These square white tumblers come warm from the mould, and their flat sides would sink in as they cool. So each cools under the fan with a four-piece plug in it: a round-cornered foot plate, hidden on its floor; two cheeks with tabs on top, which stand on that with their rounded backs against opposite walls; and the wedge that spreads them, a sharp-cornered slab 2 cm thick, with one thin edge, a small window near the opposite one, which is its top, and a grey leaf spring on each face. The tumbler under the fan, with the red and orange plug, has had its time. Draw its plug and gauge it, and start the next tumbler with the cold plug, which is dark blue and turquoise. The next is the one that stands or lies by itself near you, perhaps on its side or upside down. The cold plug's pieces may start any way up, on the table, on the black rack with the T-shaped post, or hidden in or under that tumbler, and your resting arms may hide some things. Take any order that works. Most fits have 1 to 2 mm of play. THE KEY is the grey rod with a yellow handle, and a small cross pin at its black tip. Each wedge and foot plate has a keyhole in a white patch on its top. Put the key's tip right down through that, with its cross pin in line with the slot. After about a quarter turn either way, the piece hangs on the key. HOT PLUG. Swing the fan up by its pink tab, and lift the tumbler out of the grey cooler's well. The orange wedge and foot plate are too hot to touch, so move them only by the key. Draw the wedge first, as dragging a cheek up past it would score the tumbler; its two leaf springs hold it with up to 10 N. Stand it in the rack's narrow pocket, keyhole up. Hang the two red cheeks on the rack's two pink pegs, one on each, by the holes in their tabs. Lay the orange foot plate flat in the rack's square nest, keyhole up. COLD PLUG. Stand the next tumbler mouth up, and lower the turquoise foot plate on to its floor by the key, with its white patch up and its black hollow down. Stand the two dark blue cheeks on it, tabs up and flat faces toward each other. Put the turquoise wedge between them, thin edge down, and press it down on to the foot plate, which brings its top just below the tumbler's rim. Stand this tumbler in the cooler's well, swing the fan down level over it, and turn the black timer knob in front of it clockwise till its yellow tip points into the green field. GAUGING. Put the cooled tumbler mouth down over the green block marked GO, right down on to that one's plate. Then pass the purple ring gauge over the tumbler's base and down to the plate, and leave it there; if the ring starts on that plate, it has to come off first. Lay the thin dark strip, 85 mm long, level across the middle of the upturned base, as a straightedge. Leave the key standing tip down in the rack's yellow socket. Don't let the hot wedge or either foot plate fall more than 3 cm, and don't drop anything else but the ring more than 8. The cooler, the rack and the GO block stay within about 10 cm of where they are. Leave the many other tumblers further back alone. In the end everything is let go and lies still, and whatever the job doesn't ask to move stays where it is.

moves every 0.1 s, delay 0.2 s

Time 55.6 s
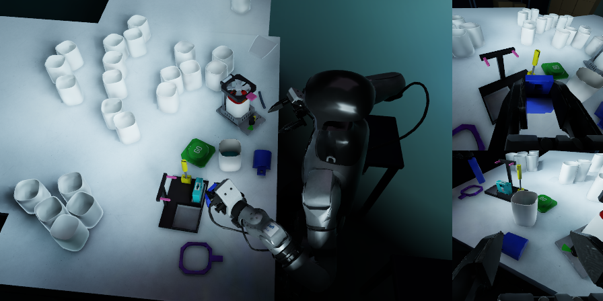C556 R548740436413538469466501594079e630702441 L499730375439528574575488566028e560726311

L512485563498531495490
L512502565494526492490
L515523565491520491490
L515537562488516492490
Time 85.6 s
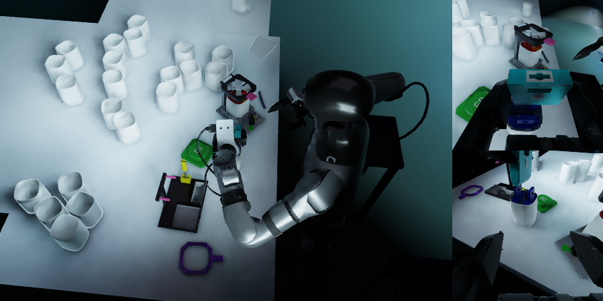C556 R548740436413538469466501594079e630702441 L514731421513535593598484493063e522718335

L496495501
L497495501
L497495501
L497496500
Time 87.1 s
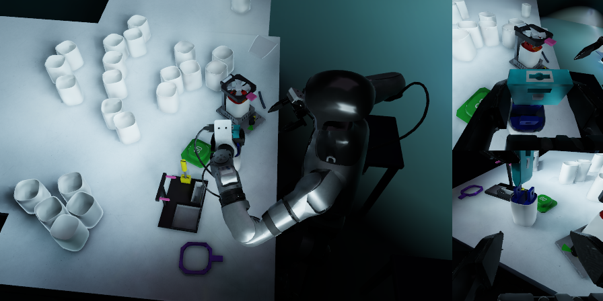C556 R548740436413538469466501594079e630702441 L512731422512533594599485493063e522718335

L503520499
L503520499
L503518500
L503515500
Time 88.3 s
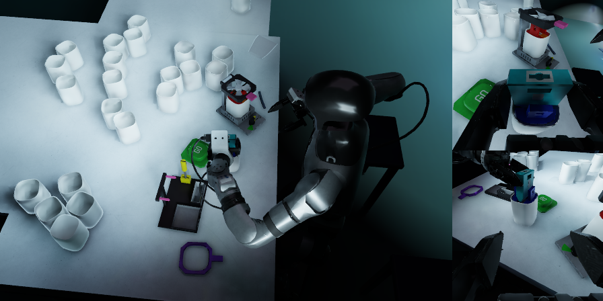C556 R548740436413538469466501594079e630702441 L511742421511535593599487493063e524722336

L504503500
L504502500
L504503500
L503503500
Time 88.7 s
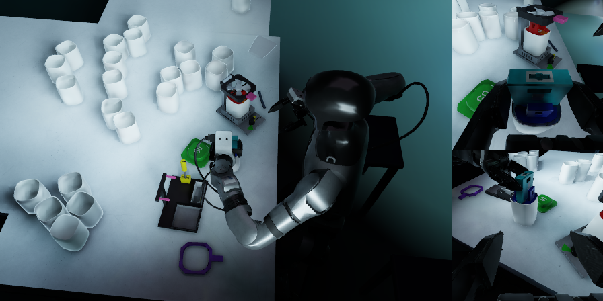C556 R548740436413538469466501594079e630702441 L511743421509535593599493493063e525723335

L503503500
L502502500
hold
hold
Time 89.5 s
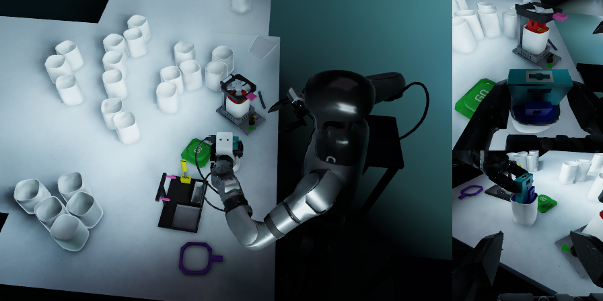C556 R548740436413538469466501594079e630702441 L512745421509536593599493493063e525723335

L502511500500500504490
L502510500500500503490
L501507500
L501503500
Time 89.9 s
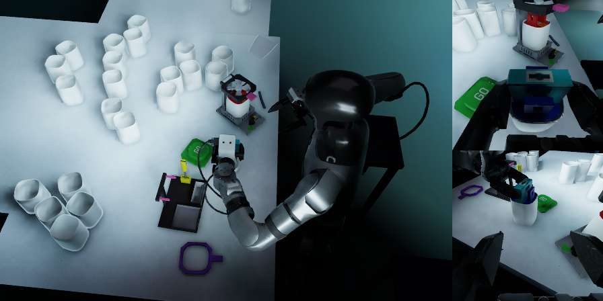C556 R548740436413538469466501594079e630702441 L513748421508536593600498492063e526725335

hold
hold
hold
L501501500500500500514
L501501500500500500508
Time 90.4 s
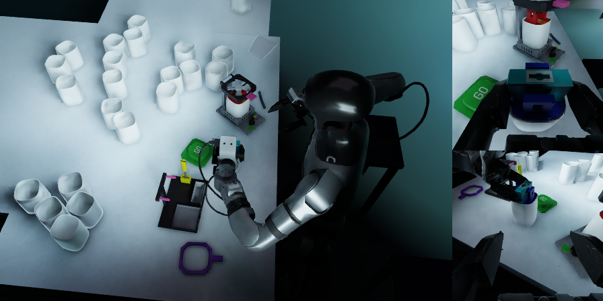C556 R548740436413538469466501594079e630702441 L513749421507536593600499492063e527725335

L501501500500500500505
hold
hold
hold
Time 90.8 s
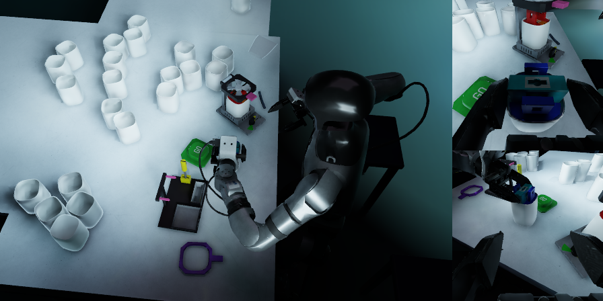C556 R548740436413538469466501594079e630702441 L513749421508536593600499492071e527725335

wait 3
L499495495
L499491490
L497484483
L497479480
L498472482495501502500
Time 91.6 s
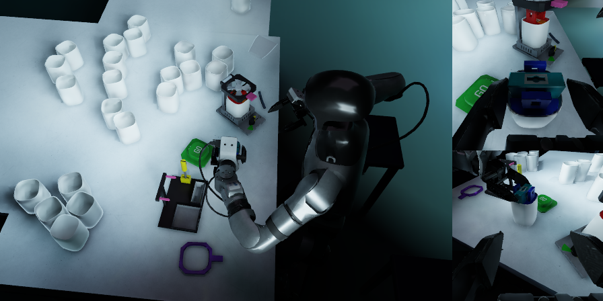C556 R548740436413538469466501594079e630702441 L513748419507537593600500492071e527724333

L500467486489501503500
L500474501479502503465
L500485513472502500465
L499507514471497498477
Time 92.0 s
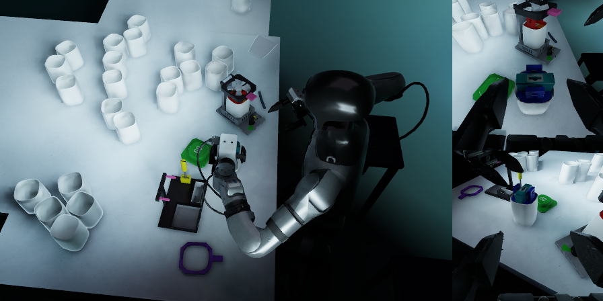C556 R548740436413538469466501594079e630702441 L512738414507544589599503491065e524716330

L497525505473492497495
L495523498483492498500
L495510497492495500500
L494502497497497501500
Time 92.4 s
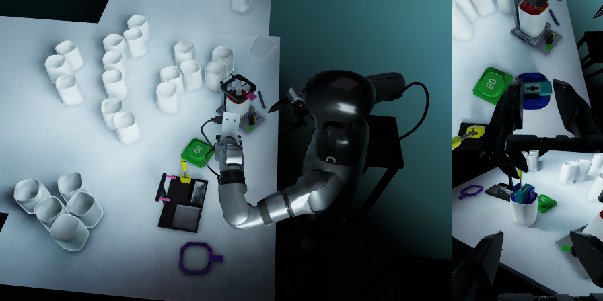C556 R548740436413538469466501594079e630702441 L514739419506570572600501491036e517709343

L496498500
L497498500
L496498500e501503501
L497498500
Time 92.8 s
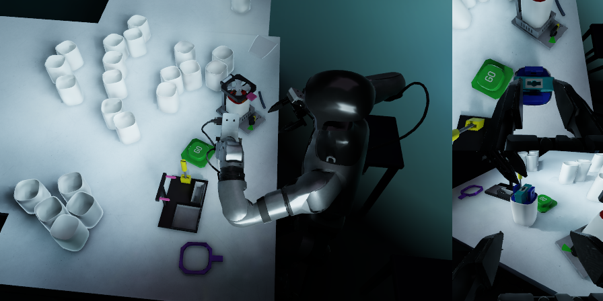C556 R548740436413538469466501594079e630702441 L513740418504572570600501493036e516709344

L497498500
L498499500
hold
hold
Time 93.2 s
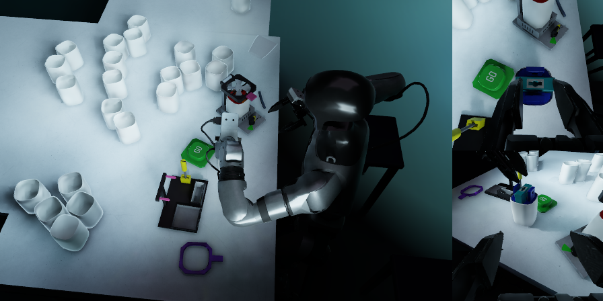C556 R548740436413538469466501594079e630702441 L512740419504572570600501493036e517709345

L500504500
L500508500
L500511500
L500512500
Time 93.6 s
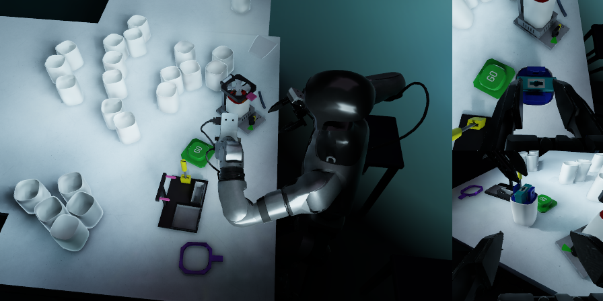C556 R548740436413538469466501594079e630702441 L512741418503571570600501494036e517710344

L501511500
L501510499
L502511498
L502512497
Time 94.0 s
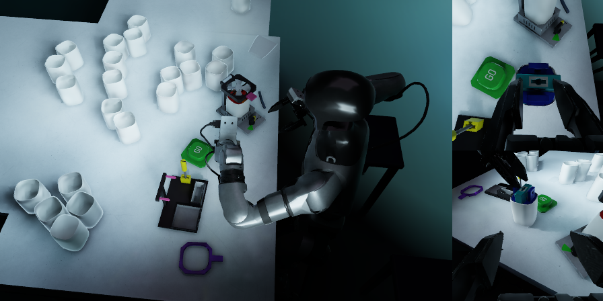C556 R548740436413538469466501594079e630702441 L512744418503571570600501494036e517711344

L502512497
L502512496
L502515495
L502518493497500499500
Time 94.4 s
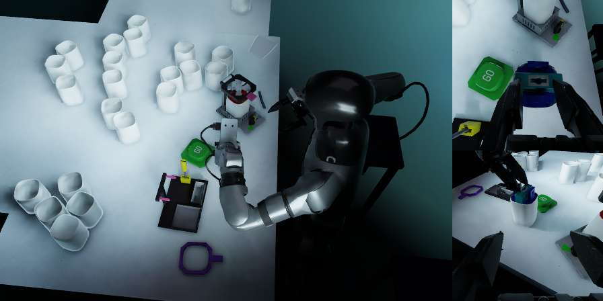C556 R548740436413538469466501594079e630702441 L512746419504569572600502493036e518713343

L503521492496500499500
L502523491496500499500
L503523490495499498500
L503521491495499498500
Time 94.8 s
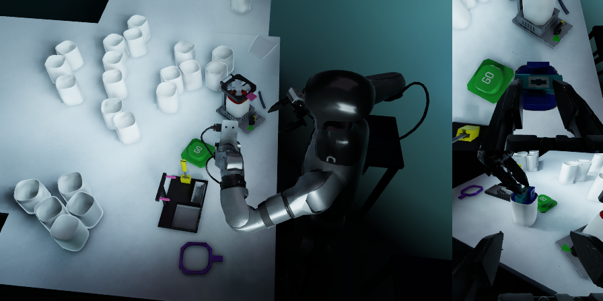C556 R548740436413538469466501594079e630702441 L512748419503568573600503493036e519714342

L502518492497500499500
L503521492496500499500
L503520492497500499500
L504522491495499498500
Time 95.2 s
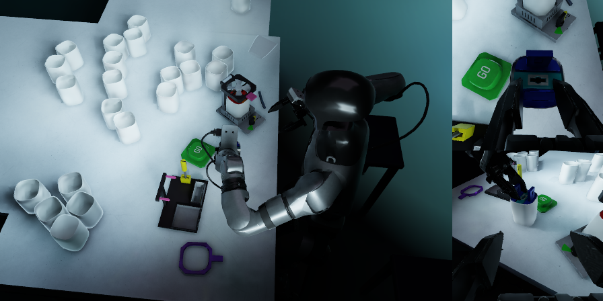C556 R548740436413538469466501594079e630702441 L512751418503568573600503493036e519716341

L504525489494499498500
L504528487493499497500
L505530486492499497500
L505530485491499497500
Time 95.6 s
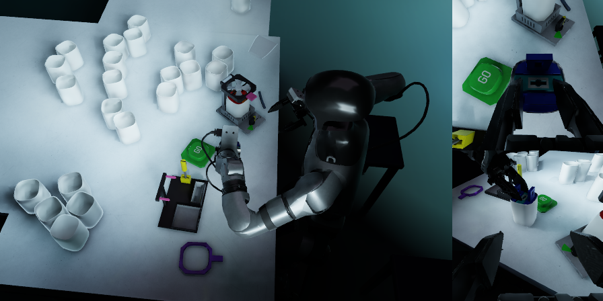C556 R548740436413538469466501594079e630702441 L512751420504564576600504492036e520717341

L500500500500500500500
hold
L501502499
L500504498
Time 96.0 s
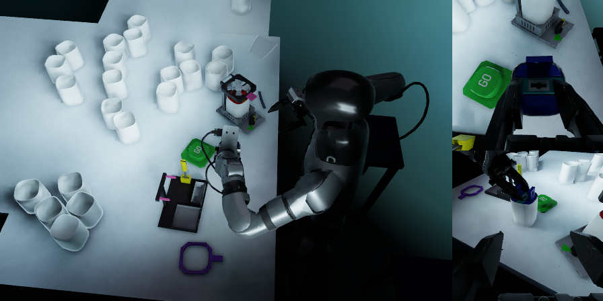C556 R548740436413538469466501594079e630702441 L512751420504563577599505491036e520717341

L500505498
L501502495493498497500
L502500493488497495500
L502490493489497496500
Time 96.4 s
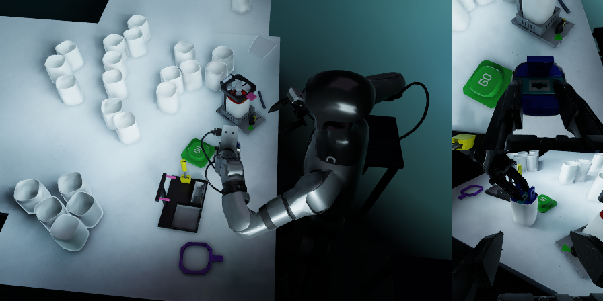C556 R548740436413538469466501594079e630702441 L512751420504564577600505491036e520717341

L503480496494499497500
L503475499
L502475500
L501484501
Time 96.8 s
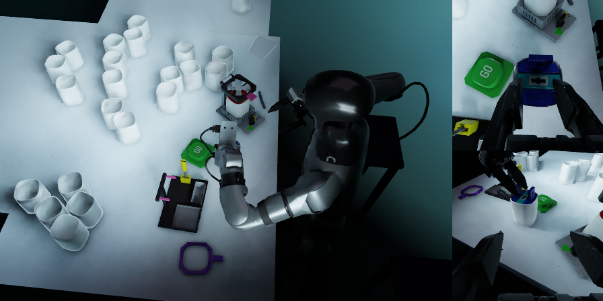C556 R548740436413538469466501594079e630702441 L512748418504572569600501494036e518713344

L501491501
L501496501
L501497501
L501497501
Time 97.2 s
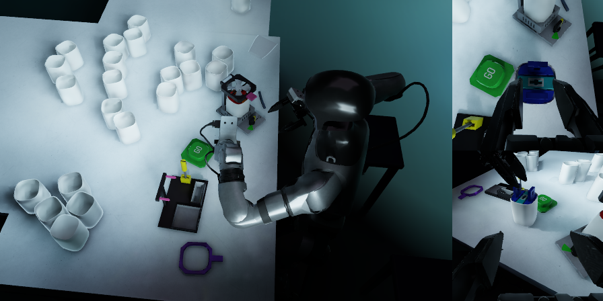C556 R548740436413538469466501594079e630702441 L512743418504573569600500494036e517711344

L501497501
L500497501
L500498501
hold
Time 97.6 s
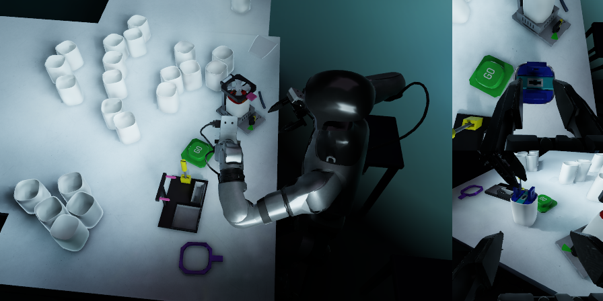C556 R548740436413538469466501594079e630702441 L512743418504572569600500494036e517711344

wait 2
R496501507501509505500 L485492496502494501500
R492502513502519510500 L471484492504489502500
R489505518504530516460 L455475481508478503500
R489508518505536518460 L448471473511471504500
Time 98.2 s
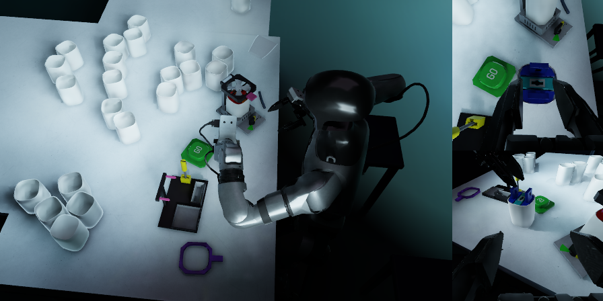C556 R547740438410535475473500596079e630704439 L510741417501571570600501497036e517710343

R491510516505538519460 L449473462513465505500
R493510513506538519460 L455475457514464506500
R496507504504523512472e487528467 L474482471510476505500e513515482
R498504496503508505489e494510490 L488487489506490503500e506509495
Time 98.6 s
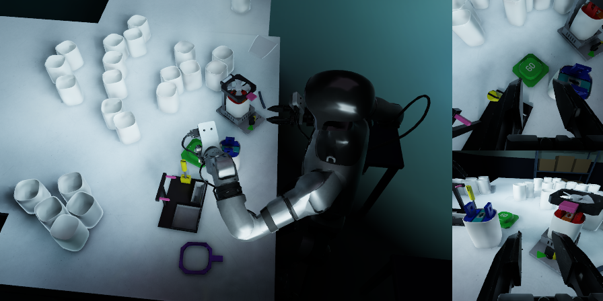C556 R543742446403512521520494598026e630719425 L492734406472562573594504533036e519711335

R499500494e501498508 L497494499502498501500e501504502
R498499495e501497511 L498501498e500501500
R498499495e501497512 L499502498e500501500
R493501505500513508500 L493502478504486502500
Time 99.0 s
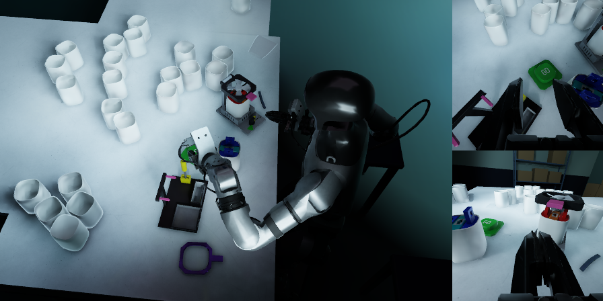C556 R543743447406505534534491594003e627725419 L487729402459555573588504546036e523714330

R494502506501514508500e487516493 L494501478504486502500e513510485
R496502503501509505500e491510499 L497496487504491502500e509506489
R501501498e501497512 L499492501503499502500e500499499
R500500497e501497513 Le500500499
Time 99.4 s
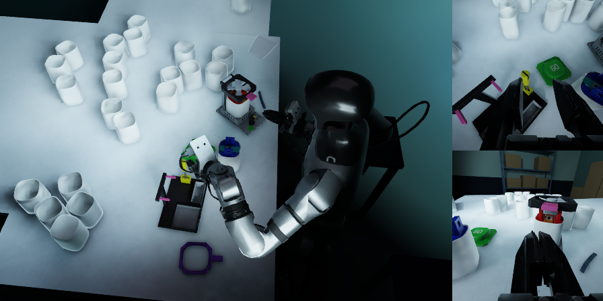C556 R541743449411498545545495589003e624728419 L486731396450554568582504557036e525717327

R499500498e500497513 Le500500499
Re500497514 Le500500499
Re500496514 Le500500500
Re500496514 Le500500500
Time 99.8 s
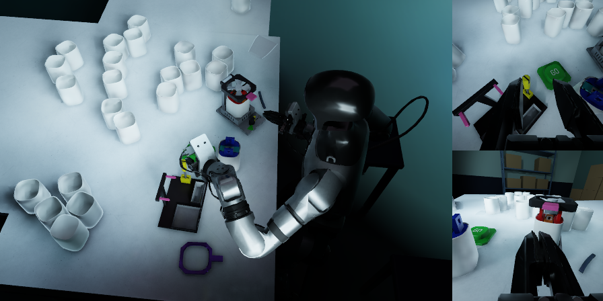C556 R541743449411497545545494589003e624727423 L485729396449552569582504557036e525716327

Re499496514 Le500500500
Re499496514 Le500500500
Re498496514 Le500500500
Re498496514 Le500500500
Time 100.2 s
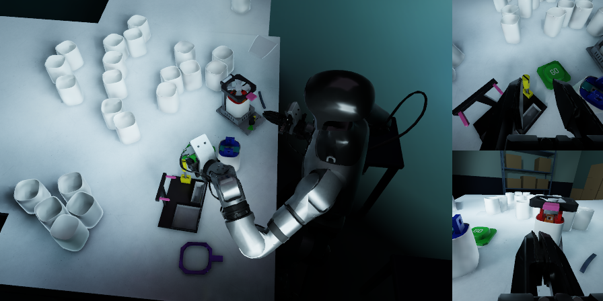C556 R541743449411497545545494589003e624726426 L485729396449552569582504557036e525716327

Re497495514 Le500500500
R496502509502514507500 L494499479505486503500
R495502509502514507500e484518494 L493499479505486503500e513508487
R488502516504519509500 L498497471507483504500
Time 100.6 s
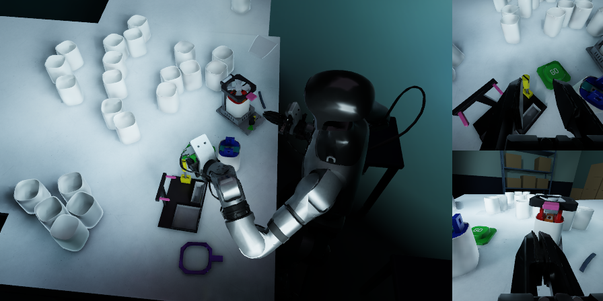C556 R541743450413496549550496587003e621727429 L485731394447552567580503560036e527717326

R492500512504510504500e482512504 L499493485505490504500e513506490
R485500519504516508500 L504499476506486504500
R492499514504511504500 L501496486505490504500
R494500508502506503500 L501497491504494503500
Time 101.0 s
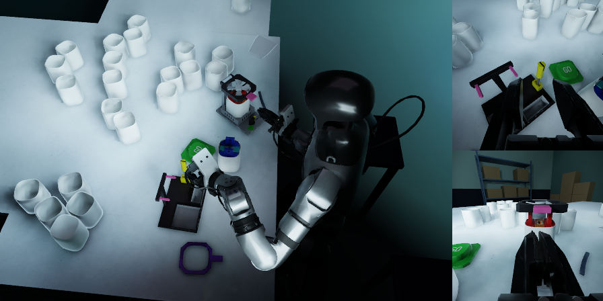C556 R537744454424487564564500577003e615734426 L485732386436547560569502572036e533720321

R501498504503501500500 L498493500502499503500
R500497502 L499498500
R500497501
R499496501
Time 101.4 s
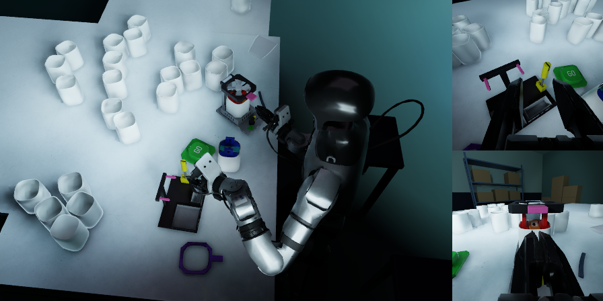C556 R536745457429485569570501572003e611736426 L485731384431543558564501577036e536722319

R499497500
R499498499
hold
hold
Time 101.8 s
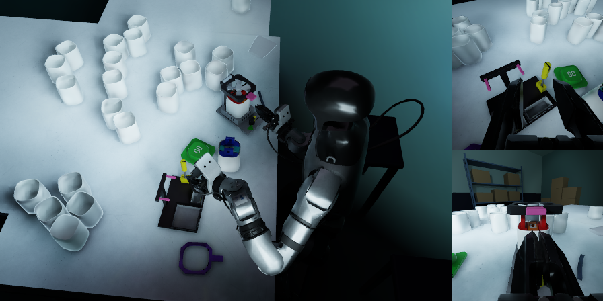C556 R536744457429484569570500572003e611736426 L485731383431543558564501577036e536722319

hold
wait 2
R491497511
R481493522500501500500
R484481523498502498500
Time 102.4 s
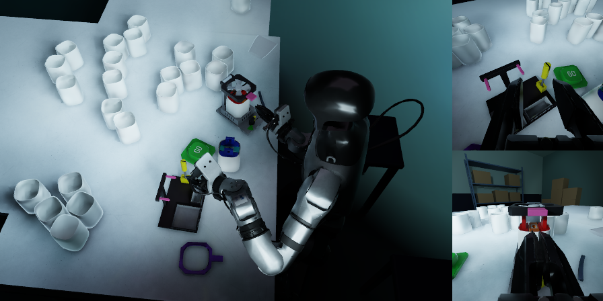C556 R535743457429483568569500572003e610736427 L485731383431543558564501577036e536722319

R493471516496503496500
R496461510495502496500
R493455509495501498500
R489457513495501497500e491497515
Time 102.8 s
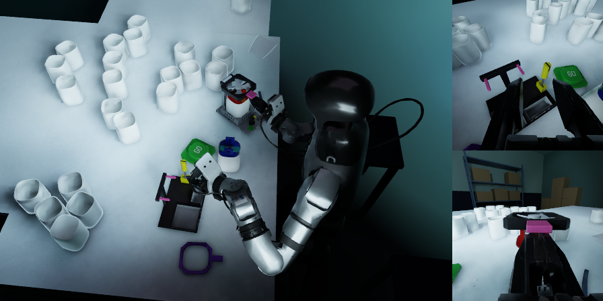C556 R530737462429486569570499572003e608735432 L485731383431543558564501577036e536722319

R486458516495500497500e482498517
R483463521495501497500
R481467524496500496500
R478473527496501496500
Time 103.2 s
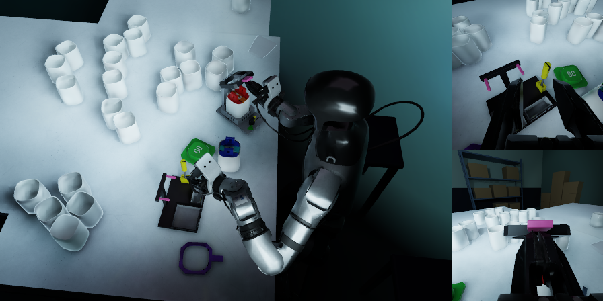C556 R526722466429492570570500572003e604734438 L485731384431543558564501577036e536722319

R477478529496501495500
R481487525496502496500
R487493521496502497500
R495497514497502499500
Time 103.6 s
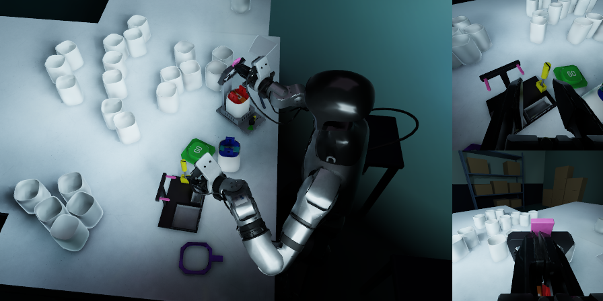C556 R517713474428497569569499572003e593731446 L485731384431543558564501577036e536722319

R499498509
R501497506
R501496505
R501496504
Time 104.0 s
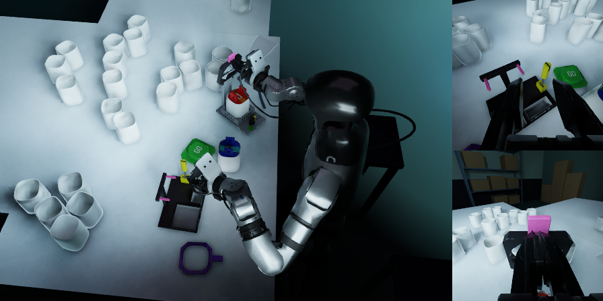C556 R515712477429501570570500571003e590730448 L485731384431543558564501577036e536722319

R501495504
R501496503
R500497502
R500498501
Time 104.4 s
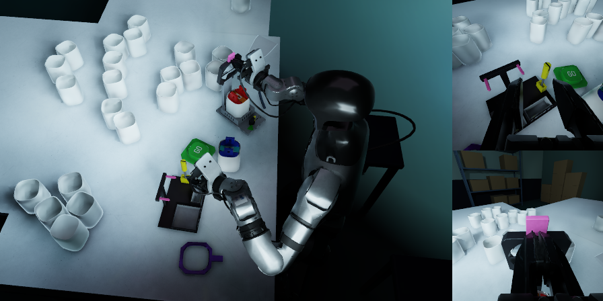C556 R515712478429501570570500571003e590730448 L485731384431543558564501577036e536722319

hold
hold
hold
hold
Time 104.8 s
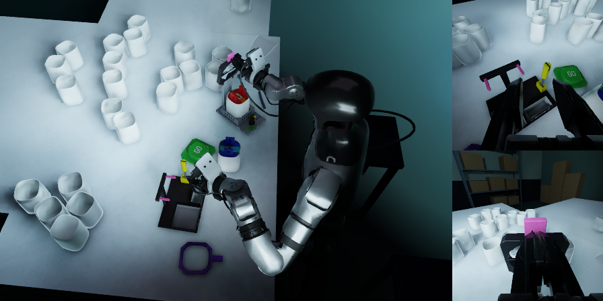C556 R515711478429501571571500571003e590730448 L485731384431543558564501577036e536722319

R503500497
R507499493
R512499488
R515500485
R518513486494502495500
R520527487487504491500
R519547488479505483540
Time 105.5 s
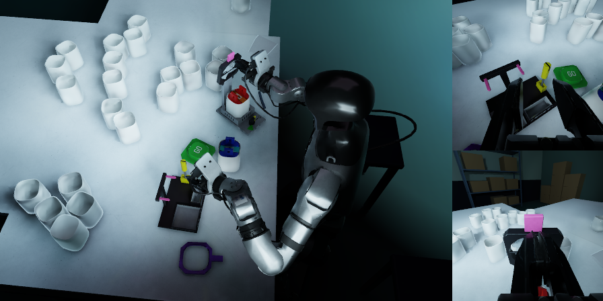C556 R519711475429501571571500571003e592730447 L485731384431543558564501577036e536722319

R517560488473505477540
R514567483472501473540
R512570478472497472540
R507563480478494477532
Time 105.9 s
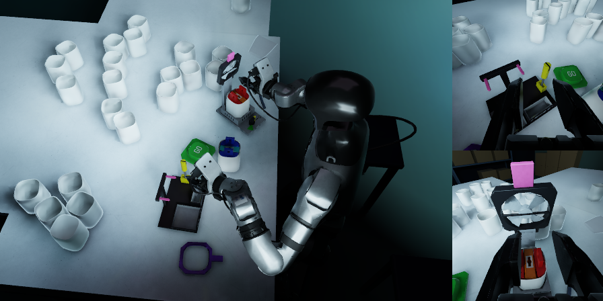C556 R525729471439537570576503565048e592733444 L485731384431543558564501577036e536722319

R501555485483493483516
R499535491491495490500
R499520493495497494500e498504494
R500508495498498497500e498504495
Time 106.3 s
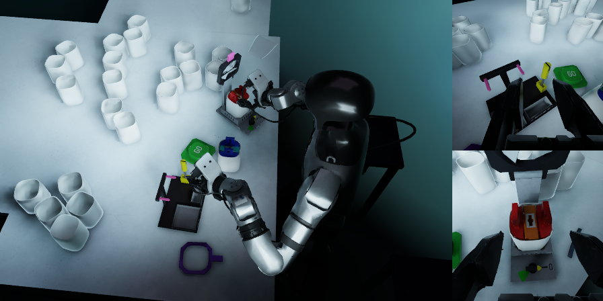C556 R527745467446561558574501568079e591734443 L485731384431543558564501577036e536722319

R501504497
R501502499
R501503498
R500503498
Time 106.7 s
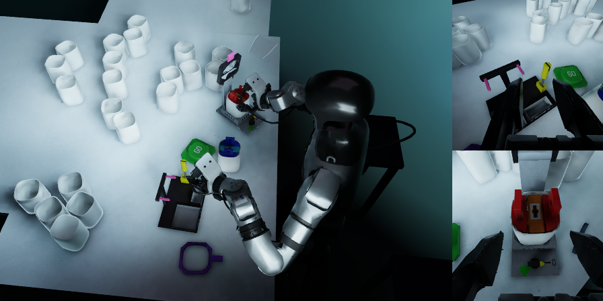C556 R527748466447564555572500569079e591734442 L485731384431543558564501577036e536722319

R500502498
R500502498
hold
hold
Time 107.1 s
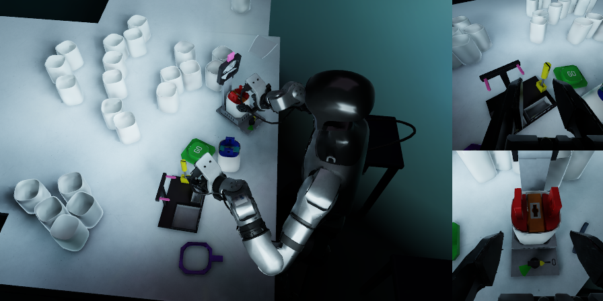C556 R527748466447564555572500569079e591734442 L485731384431543558564501577036e536722319

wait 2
R496507507
R491514513499501499500
R487519518
R484518519
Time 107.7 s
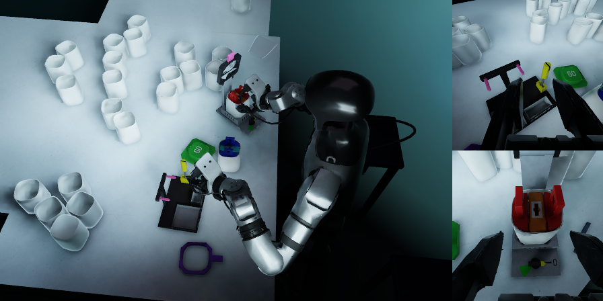C556 R526751467447566554572500570079e590734442 L485731384431543558564501577036e536722319

R484518519
R484516518
R488512515
R491508512
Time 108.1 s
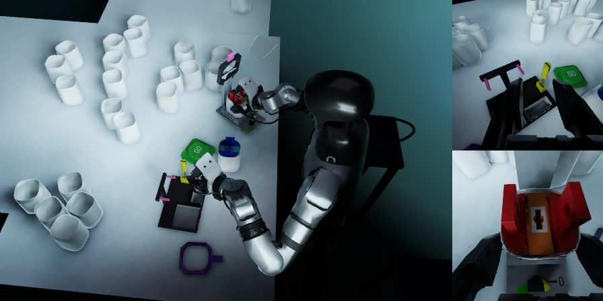C556 R521757472448567554572500569079e588734443 L485731384431543558564501577036e536722319

R494502507501500501481
R496498505501500502481
R497495503502500502488
R498495503502500501489
